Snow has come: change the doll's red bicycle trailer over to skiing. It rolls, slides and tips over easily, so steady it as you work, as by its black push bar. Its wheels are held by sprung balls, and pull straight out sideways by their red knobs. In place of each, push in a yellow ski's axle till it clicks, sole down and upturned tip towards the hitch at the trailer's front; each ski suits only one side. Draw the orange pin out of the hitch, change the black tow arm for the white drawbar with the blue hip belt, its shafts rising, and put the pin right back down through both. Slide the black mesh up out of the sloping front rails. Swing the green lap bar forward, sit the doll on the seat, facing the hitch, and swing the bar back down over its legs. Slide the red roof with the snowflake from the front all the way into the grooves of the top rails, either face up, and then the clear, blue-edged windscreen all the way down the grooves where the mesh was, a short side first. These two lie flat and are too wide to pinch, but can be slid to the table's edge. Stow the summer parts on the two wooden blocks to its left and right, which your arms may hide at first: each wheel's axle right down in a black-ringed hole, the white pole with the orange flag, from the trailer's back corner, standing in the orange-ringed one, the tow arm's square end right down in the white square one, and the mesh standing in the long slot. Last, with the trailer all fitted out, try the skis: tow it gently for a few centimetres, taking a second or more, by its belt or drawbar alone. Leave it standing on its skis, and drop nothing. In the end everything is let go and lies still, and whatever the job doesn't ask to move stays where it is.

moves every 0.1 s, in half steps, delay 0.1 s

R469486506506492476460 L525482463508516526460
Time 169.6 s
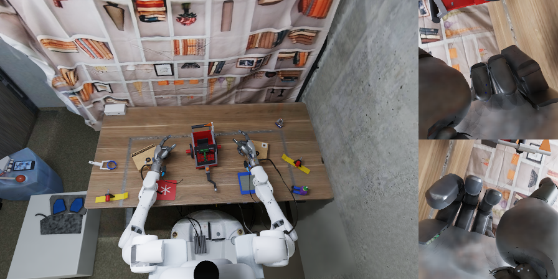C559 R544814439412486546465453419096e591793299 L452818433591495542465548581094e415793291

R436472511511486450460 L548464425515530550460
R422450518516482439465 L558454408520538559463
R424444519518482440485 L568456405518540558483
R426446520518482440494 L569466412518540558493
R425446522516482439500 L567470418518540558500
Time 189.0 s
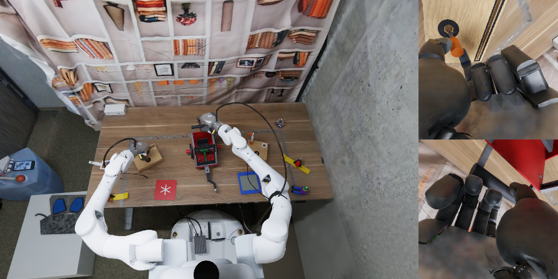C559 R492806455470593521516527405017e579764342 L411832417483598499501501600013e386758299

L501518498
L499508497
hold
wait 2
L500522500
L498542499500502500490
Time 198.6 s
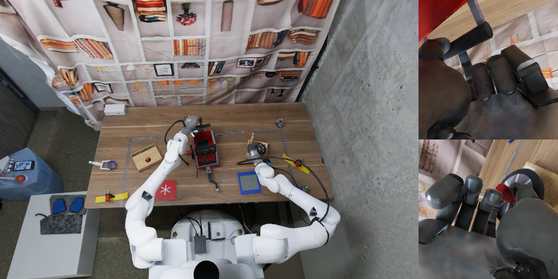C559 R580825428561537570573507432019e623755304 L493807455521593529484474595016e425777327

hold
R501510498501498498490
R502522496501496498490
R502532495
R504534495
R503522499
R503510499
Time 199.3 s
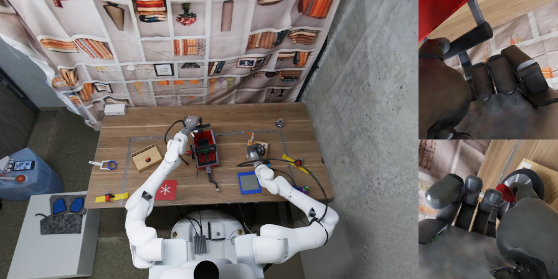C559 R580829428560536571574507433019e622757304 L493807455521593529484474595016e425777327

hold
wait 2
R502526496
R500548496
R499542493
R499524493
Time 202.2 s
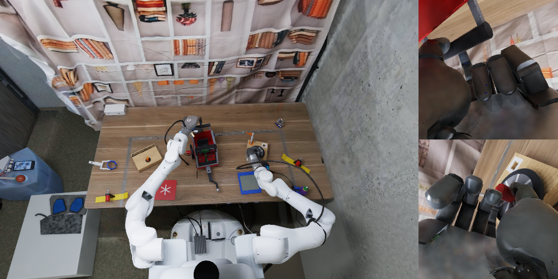C559 R581835427560536571574507434019e621761304 L493807455521593529484474595016e425777327

R500508500
hold
hold
hold
R499500502500502500527
R499500502500502500527
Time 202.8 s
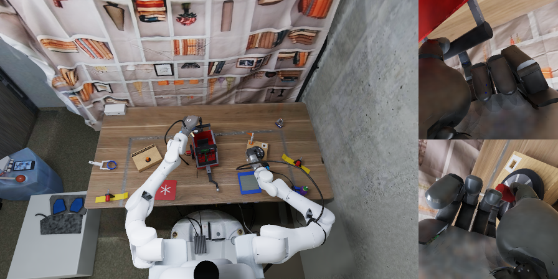C559 R580836427560536571575506434020e621761304 L493807455521593529484474595016e425777327

R499498502500500500521
R504498502
R504500500
R504500500
R504500500
R504500500
R504500500
R485486474502504501500
R465470450505506504500
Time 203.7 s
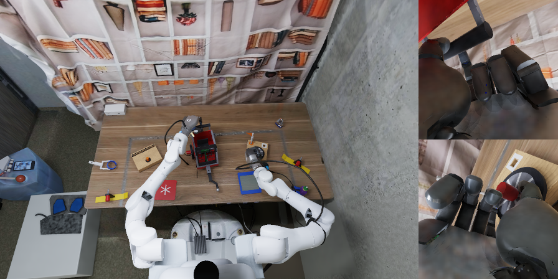C559 R580836426561536571574506433040e620762304 L493807455521593529484474595016e425777327

R457466455520520520500
R470468474534538532500
R486486483536546538500
R492494488536548538500
R515494491536550538500
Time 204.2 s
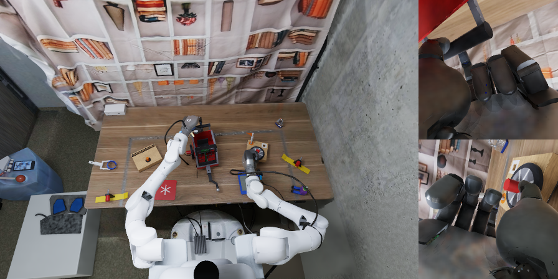C559 R576829419572534560550535421040e615772300 L493807455521593529484474595016e425777327

R527492492536548538500
R560492487537550536500
R582492483539550537500
R597494479539552537500
R601492479537552536500
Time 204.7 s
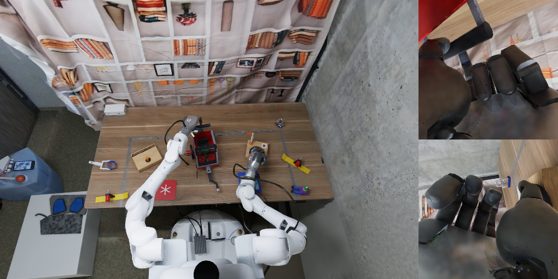C559 R589827416582542539499569427040e597789299 L493807455521593529484474595016e425777327

R592494484537552536500
R583496486539552537500e394538517
R570502489539552537500e380526535
R569508482538554538500
R566512483538554538500
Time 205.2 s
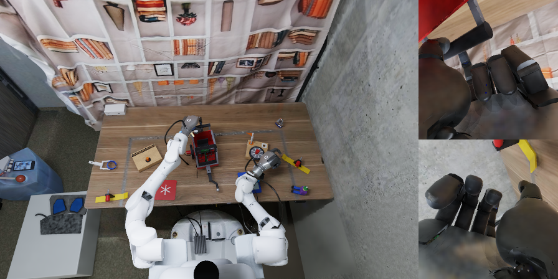C559 R609827412579557521452579463040e575797304 L493807455521593529484474595016e425777327

R561510485540556539500e340466571
R567522477540560544500e366436596
R569526473541564546500e406416614
R566528474544566548500e447402621
R564524478546566549500e481396618
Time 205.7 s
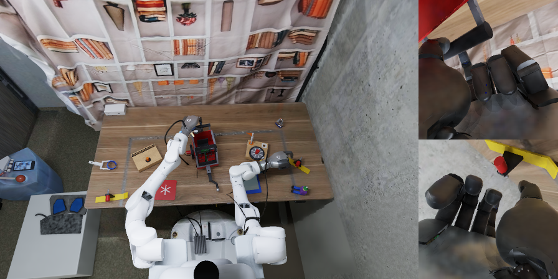C559 R623829410567573512426567509040e549789320 L493807455521593529484474595016e425777327

R560516483545564546500e506398610
R557512484542562545500e529404594
R533506490525536527500
R514500498509512510500
hold
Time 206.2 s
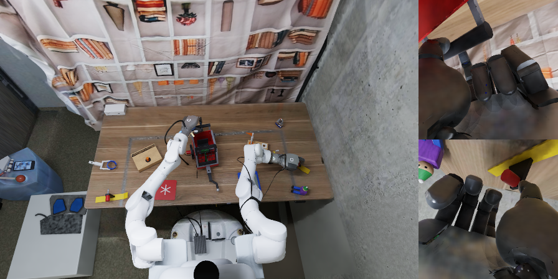C559 R635832407548587512424535555040e550771339 L493807455521593529484474595016e425777327

hold
R501496498
R501496498
hold
hold
